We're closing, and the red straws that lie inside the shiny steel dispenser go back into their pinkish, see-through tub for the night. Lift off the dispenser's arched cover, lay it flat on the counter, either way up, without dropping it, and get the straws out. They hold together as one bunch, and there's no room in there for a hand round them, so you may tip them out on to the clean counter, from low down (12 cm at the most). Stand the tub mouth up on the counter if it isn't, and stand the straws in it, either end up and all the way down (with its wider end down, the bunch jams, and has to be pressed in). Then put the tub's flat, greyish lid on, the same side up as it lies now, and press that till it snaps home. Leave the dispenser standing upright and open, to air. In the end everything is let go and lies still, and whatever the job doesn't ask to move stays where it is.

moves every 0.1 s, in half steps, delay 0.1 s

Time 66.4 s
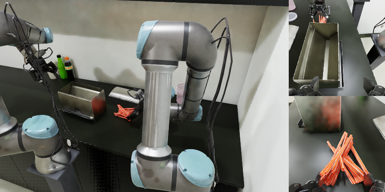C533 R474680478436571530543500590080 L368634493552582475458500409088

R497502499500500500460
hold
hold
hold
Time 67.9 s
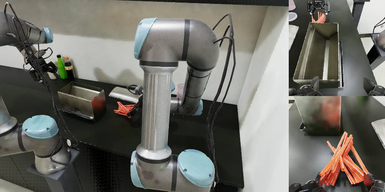C533 R476672479441575528541498591080 L368634493552582475458500409088

R559422525497478444490
R563424526496478442490
R563424526495476441490
R566424527495478441490
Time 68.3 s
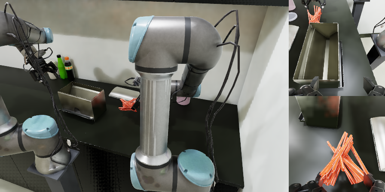C533 R483663482458588522531491595080 L368634493552582475458500409088

R566422527495478441490
R566422527495478439490
R566422529495478439490
R564422530493476439490
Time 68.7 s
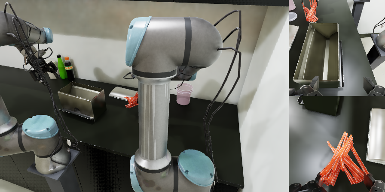C533 R491655485479596517519487597080 L368634493552582475458500409088

R564422530494476441490
R564422530494476441490
R564424530494478441490
R564424530495478441490
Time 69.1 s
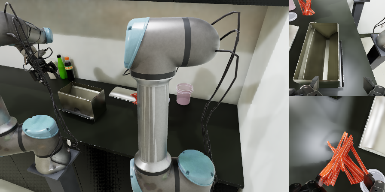C533 R499645489503599513506487599080 L368634493552582475458500409088

R564424530495478441490
R564424530495478439490
R564424530495478439490
R565424532493478439490
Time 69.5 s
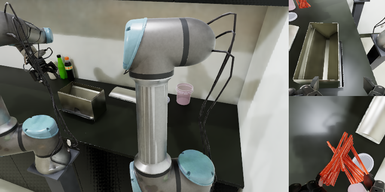C533 R507637492526596513494488599080 L368634493552582475458500409088

R565424532493478439490
R565424532494478441490
R565424532494476441490
R563424532494476441490
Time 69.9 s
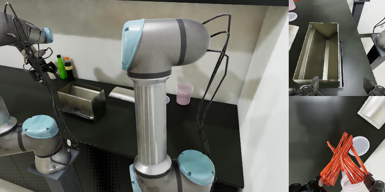C533 R514629496546588513484493599080 L368634493552582475458500409088

R547442523496482455490
R530460515496488470490
R518476509498494482490
R508488504499496490490
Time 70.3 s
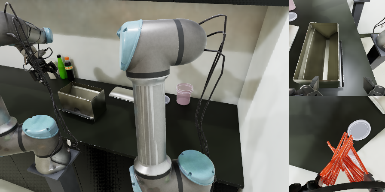C533 R520621499562577516475499597080 L368634493552582475458500409088

R503494503
hold
hold
hold
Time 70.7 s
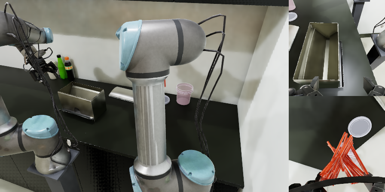C533 R521620499564575517474500597080 L368634493552582475458500409088

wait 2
R522506516
R581518556499502504490
R661532601
R740544632
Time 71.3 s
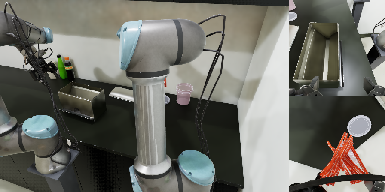C533 R524621502563575517474500597080 L368634493552582475458500409088

R711536613
R731538604502500499490
R697530577
R648522553
